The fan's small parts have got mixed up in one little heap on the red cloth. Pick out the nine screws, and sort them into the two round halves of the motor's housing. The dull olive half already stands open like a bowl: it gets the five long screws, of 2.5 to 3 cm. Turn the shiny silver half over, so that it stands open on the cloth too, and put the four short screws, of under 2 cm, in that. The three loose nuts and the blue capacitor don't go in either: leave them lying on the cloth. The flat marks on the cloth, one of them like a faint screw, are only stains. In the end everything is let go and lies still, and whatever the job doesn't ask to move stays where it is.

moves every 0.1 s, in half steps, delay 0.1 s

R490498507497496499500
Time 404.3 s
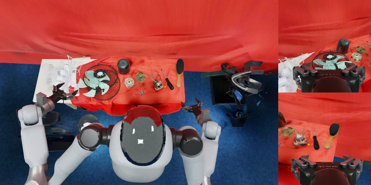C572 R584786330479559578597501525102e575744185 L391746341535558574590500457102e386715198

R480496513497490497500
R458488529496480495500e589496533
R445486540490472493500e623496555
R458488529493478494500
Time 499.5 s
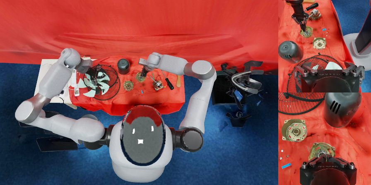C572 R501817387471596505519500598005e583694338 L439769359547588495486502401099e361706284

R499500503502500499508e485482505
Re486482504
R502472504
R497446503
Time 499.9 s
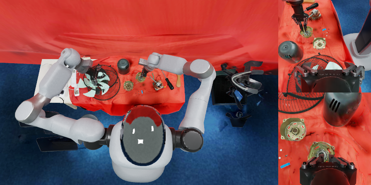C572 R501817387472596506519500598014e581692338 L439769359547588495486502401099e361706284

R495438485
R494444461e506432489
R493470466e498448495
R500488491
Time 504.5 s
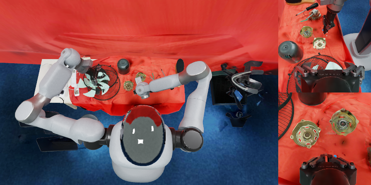C572 R496821355491596528595500532006e578697339 L439769359547588495486502401099e361706284

R504502498
R484458507
R466414517
R467430519
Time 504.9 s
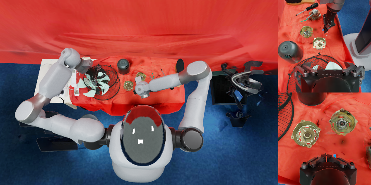C572 R496819354492596526595499531004e578696339 L439769359547588495486502401099e361706284

R486474508e504498498
R503500497e506512499
hold
hold
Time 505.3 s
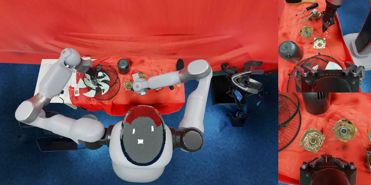C572 R492810356491596527595500532004e578693339 L439769359547588495486502401099e361706284

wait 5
R487500510
R474498520
R453496532
R444498540e458534510
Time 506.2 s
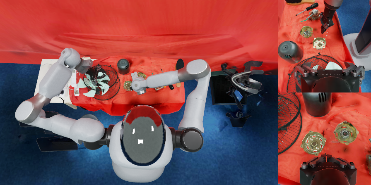C572 R490810358491596527595500532004e576693340 L439769359547588495486502401099e361706284

R452500535e470538507
R463520525
R468538521
R481540511
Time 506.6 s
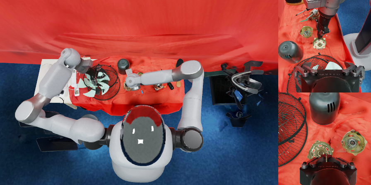C572 R480812365491596528595500532004e569699341 L439769359547588495486502401099e361706284

R496534502
R500520500500500500514
R497508499500500500509
R496502502500500500506
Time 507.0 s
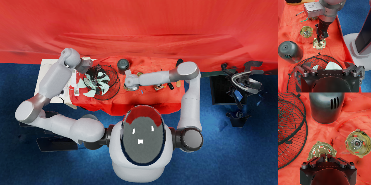C572 R479817366491596527595500532009e567703341 L439769359547588495486502401099e361706284

hold
R498474501
R497448499
R513436490
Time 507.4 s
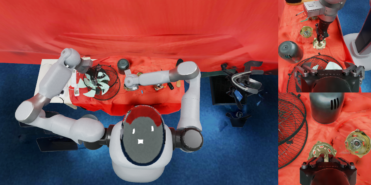C572 R479814366492596527595499532012e567702341 L439769359547588495486502401099e361706284

R532444475e551480491
R526470480e536496493
R505490491
hold
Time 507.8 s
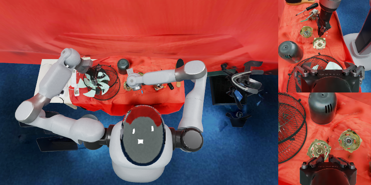C572 R483805363491596527595499532012e574698340 L439769359547588495486502401099e361706284

hold
hold
R505492491500500500528
R510484483500500500528
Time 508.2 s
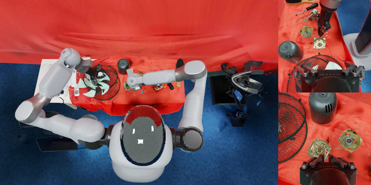C572 R483805362491596527595500532016e574697340 L439769359547588495486502401099e361706284

R525466463500500500520
R535454447500500500505
R542444433
R544440426
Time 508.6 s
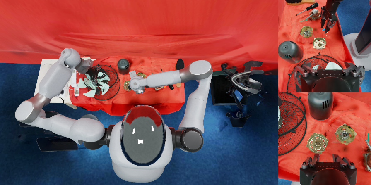C572 R489798354492596527595499532040e580693339 L439769359547588495486502401099e361706284

R543442428
R539446435
R530462454
R517474470
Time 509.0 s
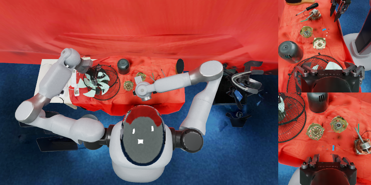C572 R497788341491596527595499532040e588687335 L439769359547588495486502401099e361706284

R509488485
R502496495
hold
hold
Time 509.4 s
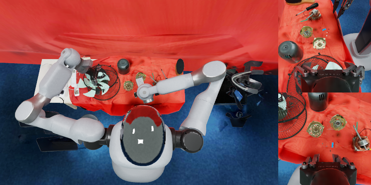C572 R498785338491596527595500532040e590685334 L439769359547588495486502401099e361706284

hold
hold
hold
hold
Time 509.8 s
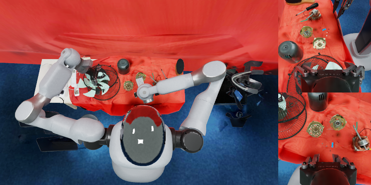C572 R498785338491596527595500532040e590685334 L439769359547588495486502401099e361706284

hold
hold
hold
hold
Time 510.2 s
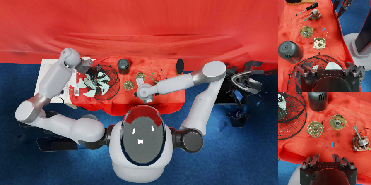C572 R498785338491596527595500532040e590685334 L439769359547588495486502401099e361706284

hold
hold
hold
hold
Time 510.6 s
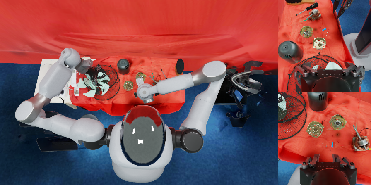C572 R498785338491596527595500532040e590685334 L439769359547588495486502401099e361706284

done
